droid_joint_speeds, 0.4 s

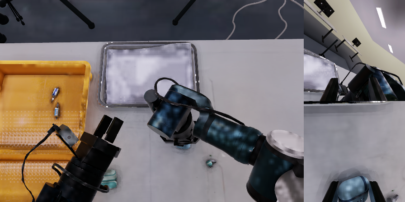R joints -68 -22 61 -63 -44 83 -28, 354 -107 23, -2 -21 -98, -8 -97 21, 46. L joints -8 40 -42 -114 66 -33 91, 332 88 252, 89 -44 13, -38 -55 74, 47. Camera 131 -6 860, 39 -1 -92, -1 -100 0

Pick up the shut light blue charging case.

[0.24, -0.34, -0.18, -0.43, -0.16, -0.28, -0.12, 0.05, 0.00, 0.00, 0.00, 0.00, 0.00, 0.00, 0.00, 0.01]
